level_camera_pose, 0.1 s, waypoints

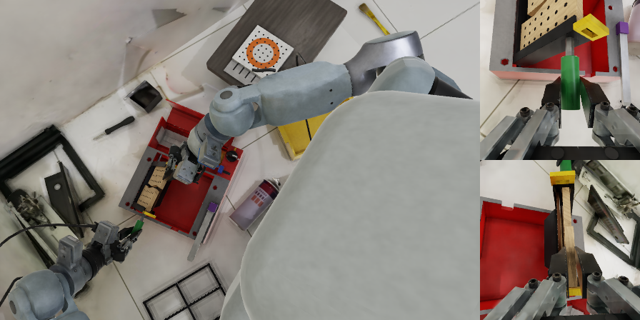R -191 987 155, -60 72 -36, -80 -49 34, 10. L -270 1018 23, 40 80 44, 89 -24 -38, 18. Camera 1200, 0 98 20, 100 0 0
R452747289440572464420451534010 L433755256540580544589476462018

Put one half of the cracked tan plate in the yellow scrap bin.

R461732287441572464420451534000 L431754256538581545590478463000
